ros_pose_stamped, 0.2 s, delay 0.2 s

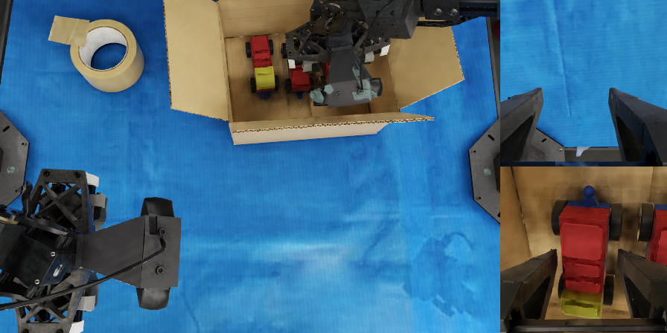R 184 -139 47, 4 -17 -98, -10 98 -18, 41. L -134 183 209, -1 1 -100, -100 1 1, 42. Camera -135 11 681, 21 -2 -98, 1 -100 2
right_pose: {position: {x: 0.1841, y: -0.1388, z: 0.0466}, orientation: {x: -0.049, y: 0.995, z: -0.088, w: 0.014}}
right_gripper: {position: 0.0414}
left_pose: {position: {x: -0.1341, y: 0.1832, z: 0.2094}, orientation: {x: -0.705, y: 0.709, z: 0.006, w: 0.000}}
left_gripper: {position: 0.0424}

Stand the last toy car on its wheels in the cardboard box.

right_pose: {position: {x: 0.1774, y: -0.1443, z: 0.0501}, orientation: {x: -0.054, y: 0.993, z: -0.108, w: 0.004}}
right_gripper: {position: 0.0422}
left_pose: {position: {x: -0.1344, y: 0.1833, z: 0.2094}, orientation: {x: -0.705, y: 0.709, z: 0.006, w: 0.000}}
left_gripper: {position: 0.0425}
